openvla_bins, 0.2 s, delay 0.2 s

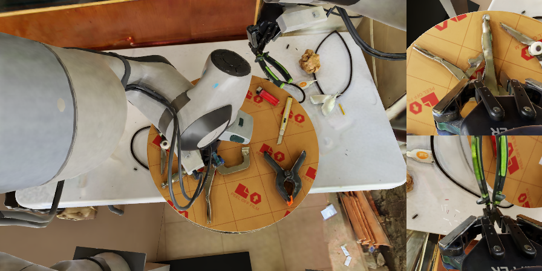R 166 -265 787, -18 48 86, -87 34 -37, 20. L -12 62 697, -17 52 84, -53 -76 37, 41. Camera 763, -5 -41 -91

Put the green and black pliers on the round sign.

121 139 125 128 129 130 1 122 118 110 128 128 128 119
